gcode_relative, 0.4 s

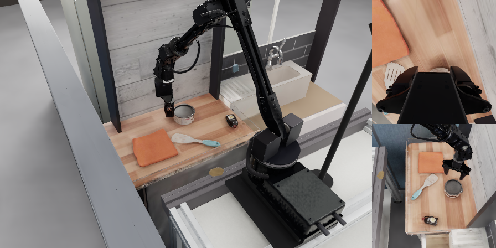R 352 64 52, -3 0 -100, 91 -41 -3, 47. Camera -294 356 601, 67 -36 -65, -47 -88 0

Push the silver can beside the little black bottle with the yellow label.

G91 G1 X2.9 Y1.6 Z-2.7 A0.1 B-1.0 C7.5 S45.7
